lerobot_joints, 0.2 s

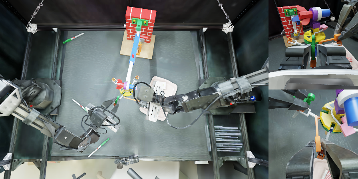R joints 17 -8 28 -43 35 59, -53 -31 211, 18 71 -68, 97 -24 1, 7. L joints -38 12 22 78 83 -124, -51 55 211, 79 -57 -23, -59 -81 -1, 7. Camera -165 -10 877, 23 -1 -97, -1 -100 1
{"right_j1.pos": 16.7, "right_j2.pos": -8.4, "right_j3.pos": 28.2, "right_j4.pos": -42.6, "right_j5.pos": 34.6, "right_j6.pos": 59.4, "right_grip.pos": 12, "left_j1.pos": -37.6, "left_j2.pos": 12.3, "left_j3.pos": 21.8, "left_j4.pos": 78.0, "left_j5.pos": 83.5, "left_j6.pos": -123.9, "left_grip.pos": 12}

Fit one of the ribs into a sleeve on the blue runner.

{"right_j1.pos": 16.3, "right_j2.pos": -8.6, "right_j3.pos": 27.7, "right_j4.pos": -42.0, "right_j5.pos": 34.7, "right_j6.pos": 58.8, "right_grip.pos": 0, "left_j1.pos": -35.0, "left_j2.pos": 10.5, "left_j3.pos": 17.3, "left_j4.pos": 70.6, "left_j5.pos": 80.2, "left_j6.pos": -117.7, "left_grip.pos": 0}
